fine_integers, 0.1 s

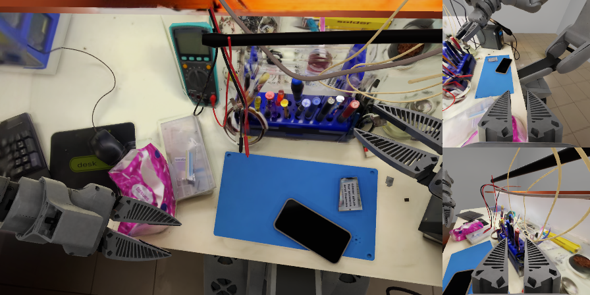R 608 -73 171, 52 78 -35, 83 -56 0, 44. L 383 253 142, -14 -68 -72, -98 18 2, 44. Camera 434 102 660, 22 14 -97, 12 -99 -12
60794,-7269,17121,-19608,-10359,-13548,4444,38288,25344,14186,15890,-18923,6195,4411

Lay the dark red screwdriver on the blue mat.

61085,-7121,17415,-19556,-10351,-13619,3617,39083,25676,15171,15909,-19033,6430,4482
